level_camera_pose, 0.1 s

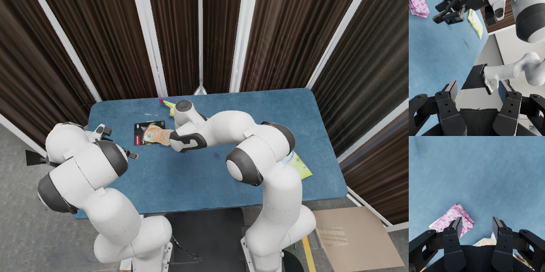R -93 1165 596, -4 100 0, -79 -3 -62, 45. L -305 1019 451, 91 37 -18, 29 -89 -35, 60. Camera 1262, 0 88 48, 100 0 0
R477791399496600500421497438045 L424755363591537482529411465060

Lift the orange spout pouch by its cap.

R466796403500600500415500447045 L422756364596526488522406475060
